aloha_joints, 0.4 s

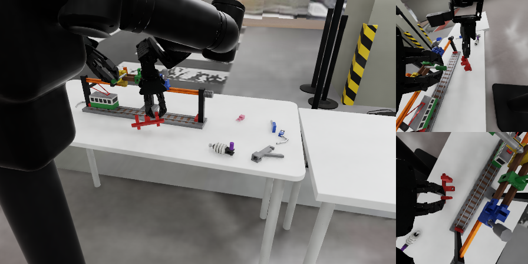R joints -64 -42 81 -96 -122 55 -58, 452 -135 94, 27 4 -96, 42 -91 8, 12. L joints -78 48 -92 -98 -29 -28 -35, 483 37 208, 22 -57 -79, 5 82 -57, 15. Camera -420 -484 559, 84 19 -50, 22 -98 1
[-1.354, 0.842, -1.606, -1.716, -0.502, -0.492, -0.610, 0.18, -1.114, -0.728, 1.421, -1.672, -2.134, 0.963, -1.006, 0.14]

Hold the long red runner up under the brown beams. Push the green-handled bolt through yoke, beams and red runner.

[-1.354, 0.842, -1.606, -1.716, -0.502, -0.492, -0.610, 0.00, -0.892, -0.835, 1.397, -2.002, -1.750, 0.538, -1.062, 0.00]
